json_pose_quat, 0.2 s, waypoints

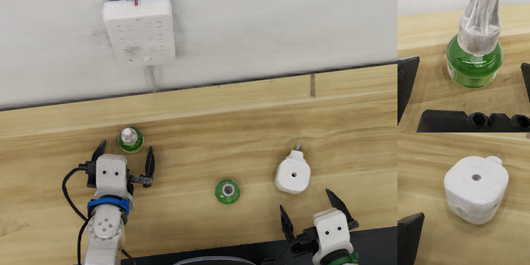R 201 -176 48, 87 24 -43, 27 -96 -1, 79. L 319 125 30, 87 -17 -46, -19 -98 -1, 76. Camera 105 13 1043, 23 -1 -97, -6 -100 0
{"right": {"position": [0.201, -0.176, 0.048], "rotation": [0.074, -0.839, -0.113, -0.526], "gripper": 0.079}, "left": {"position": [0.319, 0.125, 0.030], "rotation": [0.045, 0.850, -0.087, 0.518], "gripper": 0.076}}

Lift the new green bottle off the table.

{"right": {"position": [0.201, -0.175, 0.048], "gripper": 0.080}, "left": {"position": [0.339, 0.121, 0.019], "rotation": [0.048, 0.850, -0.086, 0.517], "gripper": 0.077}}
